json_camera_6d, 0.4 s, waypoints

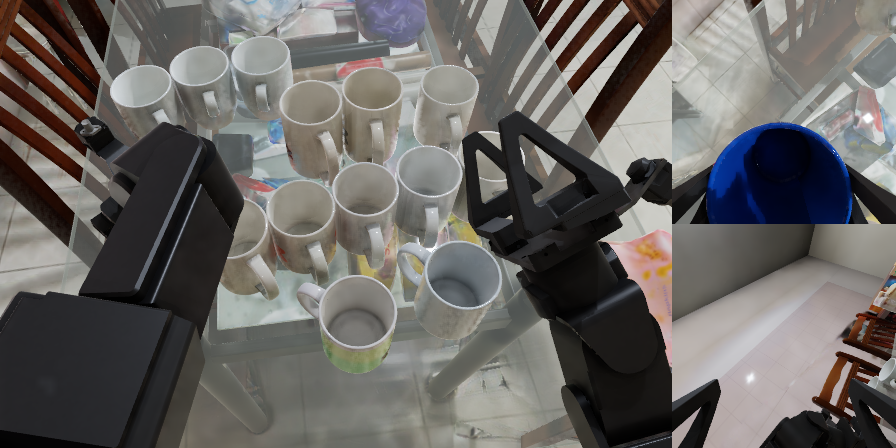R 120 -64 370, -51 -86 -4, 3 -6 100, 100. L -210 -7 585, -32 25 91, 61 -68 40, 81. Camera 578, -2 -52 -85
{"right": {"position": [0.120, -0.064, 0.370], "rotation": [0.863, -0.503, -0.053, 0.026, -0.060, 0.998], "gripper": 0.100}, "left": {"position": [-0.210, -0.007, 0.585], "rotation": [-0.724, -0.687, -0.066, 0.611, -0.683, 0.400], "gripper": 0.081}}

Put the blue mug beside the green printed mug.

{"right": {"position": [0.120, -0.064, 0.370], "rotation": [0.863, -0.503, -0.053, 0.026, -0.060, 0.998], "gripper": 0.100}, "left": {"position": [-0.220, -0.022, 0.551], "rotation": [-0.708, -0.699, -0.101, 0.618, -0.683, 0.389], "gripper": 0.040}}
